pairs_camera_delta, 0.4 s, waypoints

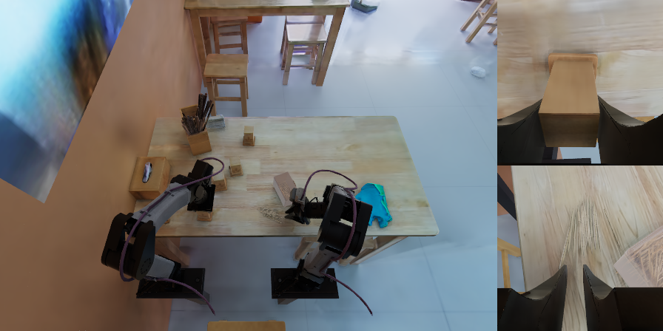R 147 185 986, -88 8 48, 21 -82 53, 16. L -173 167 995, 4 28 96, 100 6 -6, 42. Camera 990, -1 -52 -86

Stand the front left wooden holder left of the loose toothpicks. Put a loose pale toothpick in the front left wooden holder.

R: position x=+0 y=+0 z=+0 grip=-1 | L: grip=-2
